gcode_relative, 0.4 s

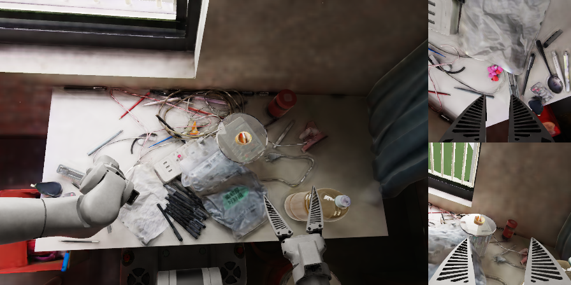R 344 -251 259, 94 2 -35, 13 -94 31, 119. L 443 277 104, 25 27 -93, -81 58 -5, 49. Camera 300 69 1020, 24 -15 -96, -4 -99 15

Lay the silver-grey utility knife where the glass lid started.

T2 G91 G1 X-3.0 Y40.2 Z-13.9 A-2.3 B3.2 C4.1 S49.0
